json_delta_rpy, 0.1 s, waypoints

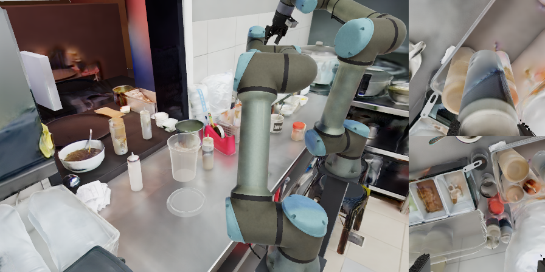R 506 -493 487, 36 -11 -93, 30 95 0, 87. L 538 -351 293, 24 -33 -92, 82 58 1, 48. Camera -100 873 732, 53 -70 -48, -80 -61 0

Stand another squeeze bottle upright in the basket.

{"right": {"rotation": {"roll": 0.0, "pitch": 0.0, "yaw": 0.1}}, "left": {"position": {"x": 0.4, "y": -0.9, "z": -52.7}, "rotation": {"roll": 0.1, "pitch": 0.1, "yaw": 0.3}, "grip": 0.10}}
